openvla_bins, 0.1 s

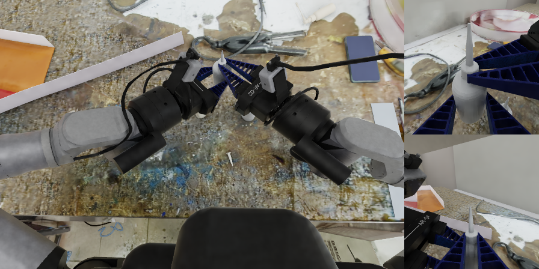R 48 -151 556, -74 -64 23, 67 -72 16, 16. L 47 -141 604, 75 -53 40, 65 71 -28, 39. Camera 725, -7 -27 -96

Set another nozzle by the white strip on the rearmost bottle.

128 127 128 128 129 132 0 128 128 128 128 127 125 0
